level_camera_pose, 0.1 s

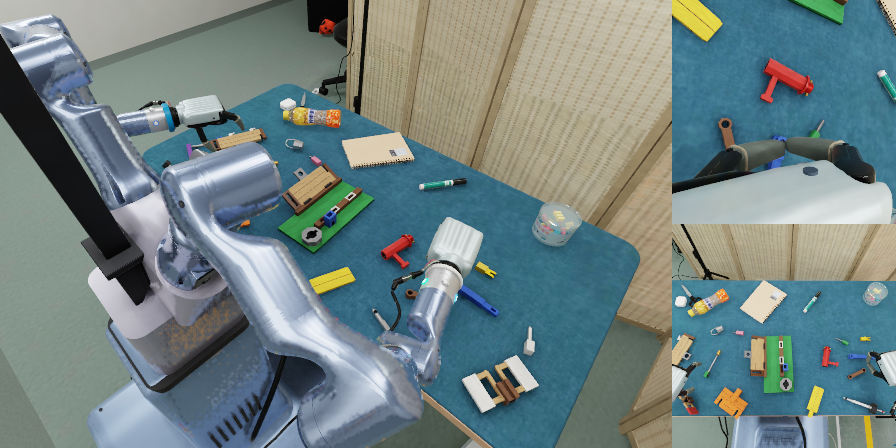R 203 616 506, -16 82 54, 48 -42 77, 0, tips -6 84 129, -3 110 135, -12 86 85, -30 85 81, -49 91 78. L -298 613 892, 46 89 5, 79 -43 43, 87, tips -8 43 135, -9 147 144, 5 86 86, 23 87 81, 41 93 79. Camera 780, 0 73 68, 100 0 0
R551654376484582554548458577000t500500500i500500500m500500500r500500500l500500500 L426653473546589505579457543087t500500500i500500500m500500500r500500500l500500500

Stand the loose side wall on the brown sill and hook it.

R551654376485582554548458577000 L432656467542591501586460532084
